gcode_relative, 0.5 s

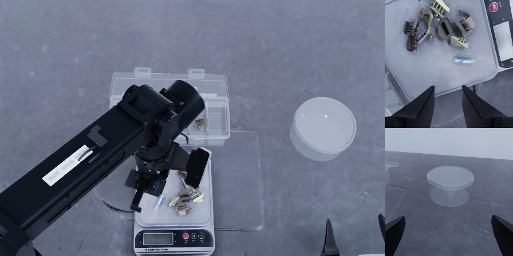R 238 -291 112, 97 8 -22, 9 -99 4, 88. L 317 56 99, 0 0 -100, -95 30 0, 26. Camera 8 14 892, 46 -3 -89, 2 -100 4

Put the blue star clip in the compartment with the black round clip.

T2 G91 G1 X-15.5 Y-8.6 Z0.4 A0.2 B0.2 C-2.3 S24.9
